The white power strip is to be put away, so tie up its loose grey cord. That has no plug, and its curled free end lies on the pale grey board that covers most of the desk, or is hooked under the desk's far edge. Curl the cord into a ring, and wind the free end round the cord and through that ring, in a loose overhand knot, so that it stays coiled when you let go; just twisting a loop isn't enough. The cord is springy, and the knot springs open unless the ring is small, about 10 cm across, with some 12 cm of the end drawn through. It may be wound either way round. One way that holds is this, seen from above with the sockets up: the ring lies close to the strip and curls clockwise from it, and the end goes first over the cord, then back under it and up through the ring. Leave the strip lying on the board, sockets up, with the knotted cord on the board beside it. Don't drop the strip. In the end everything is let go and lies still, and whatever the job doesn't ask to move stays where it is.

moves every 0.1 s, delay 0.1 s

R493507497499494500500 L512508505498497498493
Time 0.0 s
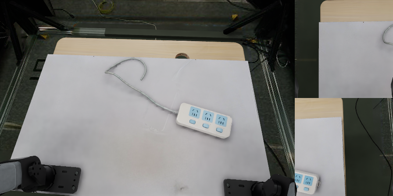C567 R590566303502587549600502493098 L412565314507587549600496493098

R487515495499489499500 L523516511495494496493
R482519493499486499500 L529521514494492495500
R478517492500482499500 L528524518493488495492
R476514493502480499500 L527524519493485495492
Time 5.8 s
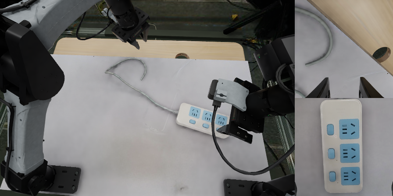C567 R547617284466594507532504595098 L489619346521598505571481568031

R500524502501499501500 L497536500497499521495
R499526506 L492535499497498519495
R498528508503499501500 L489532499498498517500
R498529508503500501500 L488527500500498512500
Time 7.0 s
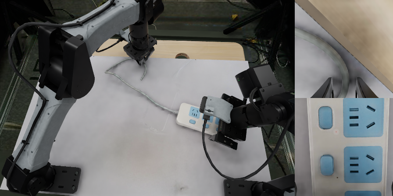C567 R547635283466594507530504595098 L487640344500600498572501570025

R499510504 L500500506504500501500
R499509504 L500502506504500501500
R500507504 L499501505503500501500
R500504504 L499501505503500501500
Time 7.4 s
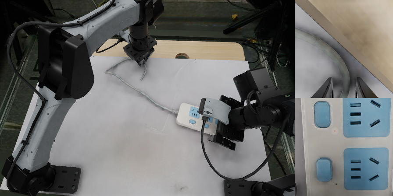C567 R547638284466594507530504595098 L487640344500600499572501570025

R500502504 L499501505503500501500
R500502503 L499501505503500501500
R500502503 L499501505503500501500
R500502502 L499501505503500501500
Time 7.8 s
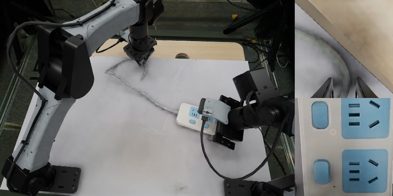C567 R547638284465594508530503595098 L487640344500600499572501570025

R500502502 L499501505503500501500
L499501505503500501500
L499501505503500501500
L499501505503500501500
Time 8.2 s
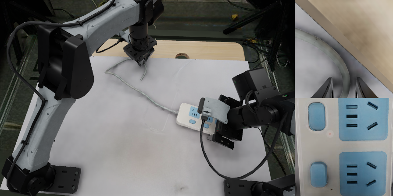C567 R546638284465593508530503595098 L487640344500600499572501570025

L499501505503500501500
L499501505503500501500
R500500499500500500460 L499501505503500501474
R500500499500500500460 L499501505503500501474
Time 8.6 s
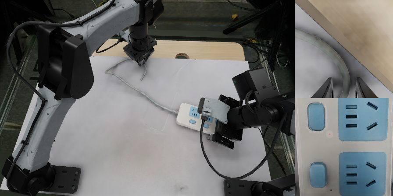C567 R546638285465593508530503595075 L488641345501600501572499569007

R500500499500500500477 L497501502502500502492
R500500500500501500486 L496501501501500503495
R500500500500501500486 L496501501501500502495
R500500499500501500486 L496500501501500502495
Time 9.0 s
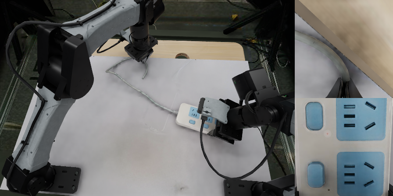C567 R546638285465593508530503595071 L488641346501600501572498569006

L496501501
L497501500
L497501500
L497501500
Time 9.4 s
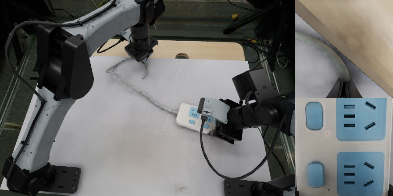C567 R546638285465593508530503595071 L488641346501600502572498569006

L498501500
L498501500
L498500500
R501499500 L497487494500497501495
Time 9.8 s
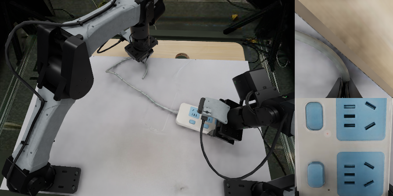C567 R546638285465593509531503595071 L488641346501600502572498569006

R501497500 L497473489501495500495
R500496501 L496461484502493499495
R500495501 L498449480503494497495
R500494501 L503439479506495495495
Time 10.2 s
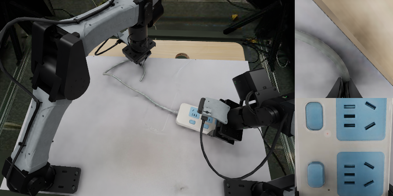C567 R546638284465593508531503595071 L485638341497600500569502573006

R500494502 L506439478506496494495
R500494501 L507449471505504494495
R500494501 L508461465503511494495
R500494502 L507473471502512495495
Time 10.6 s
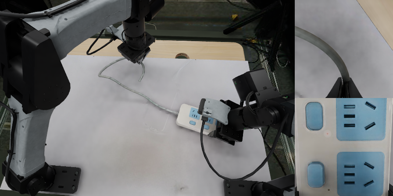C567 R547638283465594507531504595071 L485625332499600503569498572006

R500494502 L512475477502517494495
R500495502 L515477481502521493495
R500495501 L515478477502525493495
R499495501 L517477474501528492495
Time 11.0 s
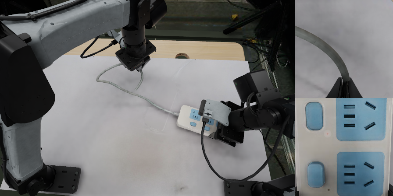C567 R547638282465594507531504595071 L486623323500600502582499557006

R499495501 L518476474501529491495
R499495501502501500490 L519476476502530491495
R499494500 L518478474502530492495
R499494500 L519479472501530492495
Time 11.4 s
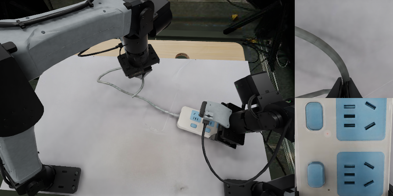C567 R547638281465593507531504595071 L488621316502600501593498536006

R499494501503501501490 L520479470503530491495
R500494501503501501490 L521480468504529490495
R499494501503501502490 L523480467507528489495
R499493502503502503490 L526479468510527488495
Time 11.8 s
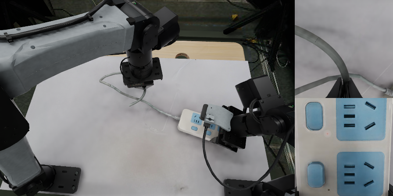C567 R548638278465594507532505595071 L491620306504600501599496509006

R498492503504502504490 L528479471513526488495
R497491503504501506490 L528480474515525488495
R496489504504501507490 L529480478517524487495
R495488505504501508490 L528481480517523486495
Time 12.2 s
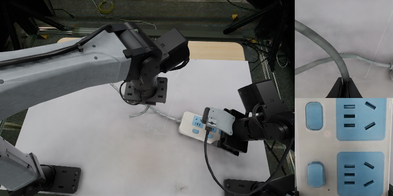C567 R549638276464593508533505594071 L495619295510599509598492483006

R494488505505500508490 L528481483517523485495
R493487505506500509490 L529480484517523485495
R492487506506500510490 L528480486516524484495
R492486507507500510490 L527480487515525484495
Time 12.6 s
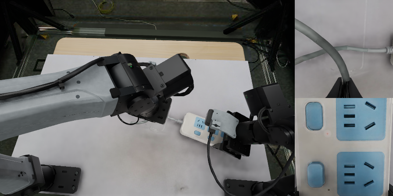C567 R549637274461592509535505594071 L499619288519596520591490461006

R491486508507499510490 L524481489513526483495
R491485508507499510490 L523481491511527483495
R491485509507499510490 L522482491510528482495
R491485509507499510490 L523483490509530481495
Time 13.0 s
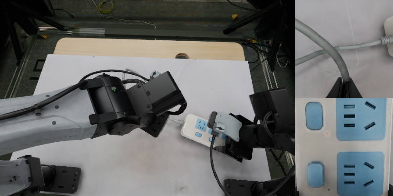C567 R549637273457590511535505593071 L499620286531592525580489441006

R490485509507499510490 L522485489508531480495
R490485509507499510490 L522486489507531478495
R491485509507500509490 L522486490506531477495
R491485510507500509490 L522486490506531476495
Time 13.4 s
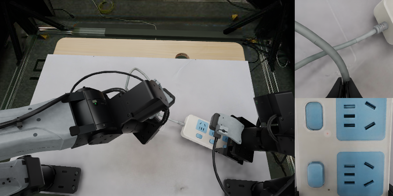C567 R549636272453588512535506593071 L498623283544587520563486424006

R491485510507500509490 L523484491505531476495
R492485511507500509490 L523482491505530477495
R492485512507500508490 L523479492504527478495
R493486512507500507490 L522477492504525478495
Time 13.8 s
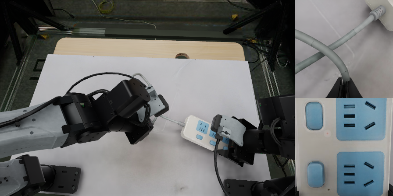C567 R548635271450585514536506593071 L497627283556582511545481413006

R493487511506499507490 L521477492504523478495
R494488511506500506490 L519477492504523479495
R494488511506500506490 L519476493504522480495
R494487511506500506490 L519475493504518482495
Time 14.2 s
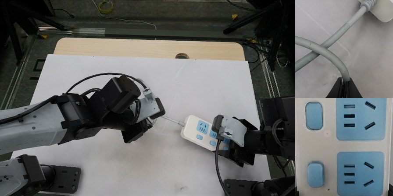C567 R548635271448584514536506593071 L497628282564577502530478407006

R494487512506500506490 L519475493503514484495
R495489511506499505490 L519476493503512486495
R495490511505499503490 L518476494502510487495
R496491510505499502490 L517477495502509488495
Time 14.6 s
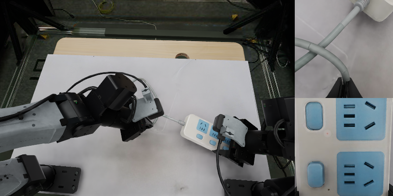C567 R547634272446582516536506593071 L498628282567574500525478406006

R497492509504500502490 L516478495502508489495
R497493508504500502490 L514480495501507490495
R498495506 L512483495501506492495
R499497503 L509488496500504494495
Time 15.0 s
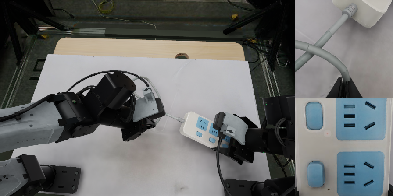C567 R546632273444581518535503594071 L500624281572570498520478405006

L506493498500503497495
L504495499
R502502499 L502497500
R502502499
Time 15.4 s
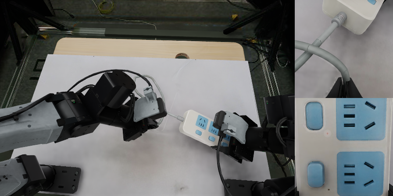C567 R545631274443580519535502594071 L502622281574567496516477404006

R502503498
R502503498
R502503498
R502503498
R502503498
R502503498
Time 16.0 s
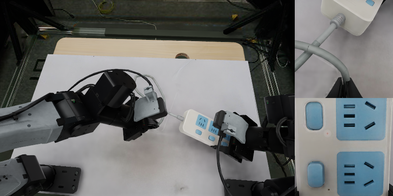C567 R545631274443580520535502594071 L502622281574567496516477404006

R502503498
R502502498
R502502498
R502502498
R501502498
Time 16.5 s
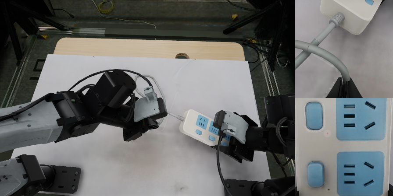C567 R546631274444580519535502594071 L502622280573568496516477404006

R501502499
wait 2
R500501499 L499499503503506499495
R500500499499499501490 L497499504506513499495
L496499505508519498495
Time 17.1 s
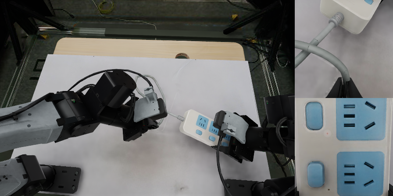C567 R546631274444580519536503593071 L502622281573568495512480403006

R500499500500498502490 L495501504509523499495
R498497501501498502490 L494504500508526499495
R497496501502497503490 L493505497508527500495
R496496501502497503490 L491506495508528500495
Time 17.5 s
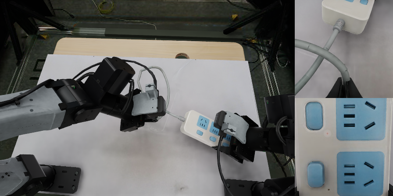C567 R547632274444581518536504593071 L502620285573567489492492401006

R496495501502497503490 L490507493507528501495
R496496501502497504490 L489508493507527502495
R496496501501498504490 L488509493507527502495
R497496502501498503490 L487509492507526503495
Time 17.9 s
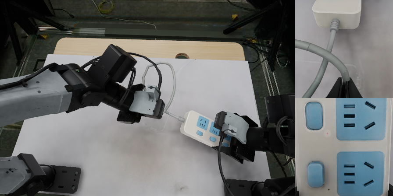C567 R546632274442580518534504594071 L501619287568570479464507407006

R497497502 L486509492506526504495
R499497502 L486509492506525504495
R500497502 L485510492506525504495
R500498502 L483511492507524505495
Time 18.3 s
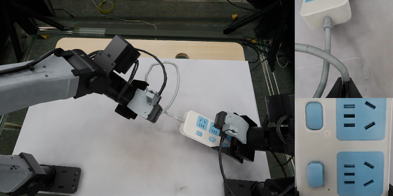C567 R546631274441579517533504594071 L500619289563573474446518418006

L483511492507523506495
R500500501500499499490 L482513493509522508495
L481515494510520510495
R501502500500499497490 L480521494512517512495
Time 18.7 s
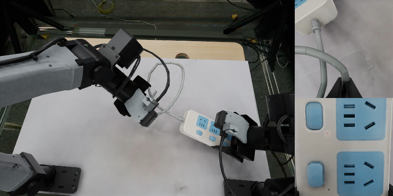C567 R546631274441579517532503595071 L499618290556579474428530438006

R502504499499499495490 L481526494513515514495
R503506499498499493490 L482530493515512516495
R505507499497499491490 L481532494516510516495
R507508500497500489490 L480534496518507516495
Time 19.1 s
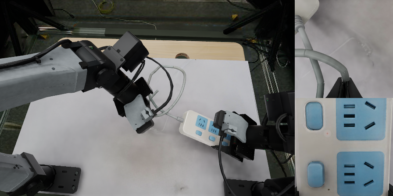C567 R545631274442580515530503595071 L498623289546587481418532452006

R508509499497501488490 L481531499519506515495
R508510499497502488490 L483525502521505514495
R508510500496503488490 L484521504523504512495
R508510501497504489490 L483520506523503512495
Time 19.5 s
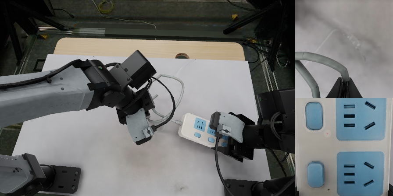C567 R546633273449585512528504596071 L496629289536593498412533467006

R508509502497504489490 L483519507523502511495
R507507503499504491490 L485515507517500509495
R507507503499504491490 L485514508516499509495
R507507504499504490490 L485512509517499509495
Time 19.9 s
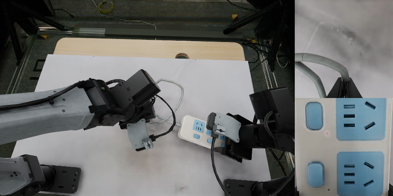C567 R546635273454588509529505596071 L495632290530594516409534477006

R506507504500504491490 L485512506515499508495
R506508504500503491490 L485512507517499508495
R507508504500504490490 L485511509520498508495
R507508503500504491490 L486510508516498507495
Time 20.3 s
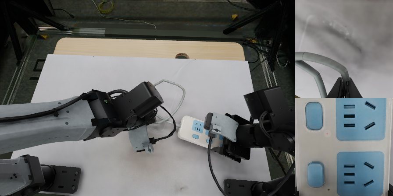C567 R547637272460591507530506595071 L495635292527590533407533486006

R507506504500503492490 L486508507511497506495
R507504504501503494490 L486506506506497504495
R507503504501503494490 L487507503503497504495
R507504503502502495490 L486509500501498505495
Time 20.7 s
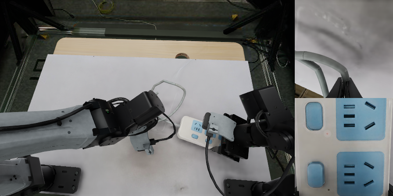C567 R547637273461592507531506595071 L495634294526588540407533487006

R507504502501502495490 L487508499500498505495
R506503502501502495490 L488508498499498504495
R505503501501502496490 L491506498499499503495
R504502501 L493505498
